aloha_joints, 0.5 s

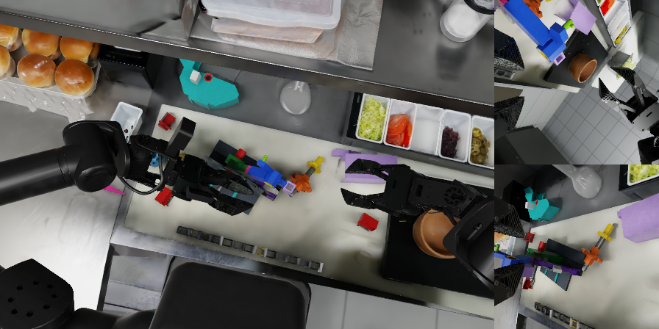R joints 23 -112 -5 -129 126 -4 -29, 365 -171 281, 15 63 -76, -98 3 -17, 34. L joints -48 70 -75 -123 80 21 -32, 284 17 245, -7 -94 -33, -81 -14 57, 35. Camera 153 -9 1110, 23 6 -97, 23 -97 0
[-0.836, 1.229, -1.314, -2.145, 1.390, 0.360, -0.551, 0.37, 0.407, -1.963, -0.087, -2.249, 2.200, -0.076, -0.503, 0.36]

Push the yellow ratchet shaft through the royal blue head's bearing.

[-0.908, 1.192, -1.278, -2.231, 1.863, 0.577, -0.129, 0.37, 0.407, -1.963, -0.087, -2.249, 2.200, -0.076, -0.503, 0.37]
